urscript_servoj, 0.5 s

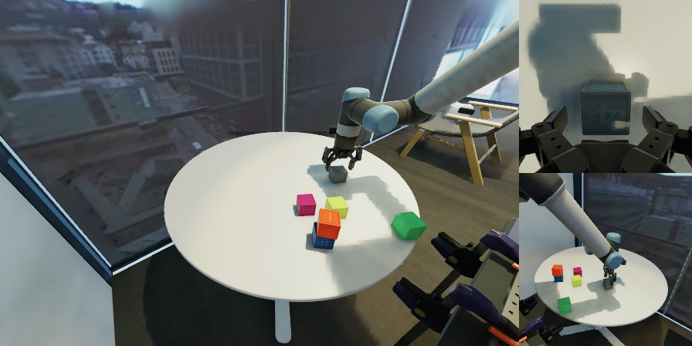R joints -204 -49 96 -138 -90 7, 643 -138 54, 0 0 -100, -52 -86 0, 85. Camera 275 490 505, 69 -45 -57, -57 -82 -4
servoj([-3.5600, -0.8508, 1.6838, -2.4051, -1.5695, 0.1250])
rq_move(0)

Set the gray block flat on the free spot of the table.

servoj([-3.5608, -0.8012, 1.6813, -2.4459, -1.5680, 0.1313])
